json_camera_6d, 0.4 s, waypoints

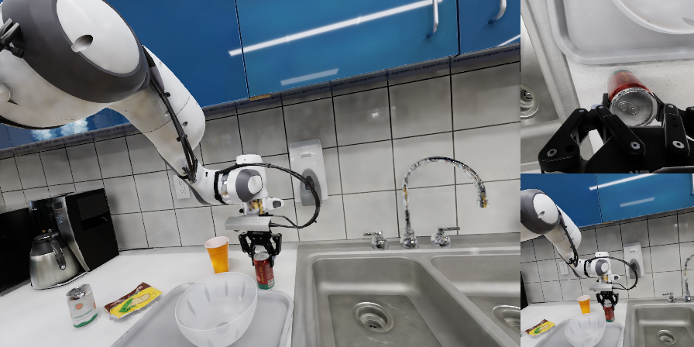R 9 285 657, 13 99 9, -92 9 38, 58. Camera 430, -14 -98 -11
{"arm": {"position": [0.009, 0.285, 0.657], "rotation": [-0.371, 0.133, -0.919, -0.919, 0.086, 0.384], "gripper": 0.058}}

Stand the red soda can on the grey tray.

{"arm": {"position": [0.008, 0.274, 0.654], "rotation": [-0.369, 0.153, -0.917, -0.919, 0.086, 0.385], "gripper": 0.018}}
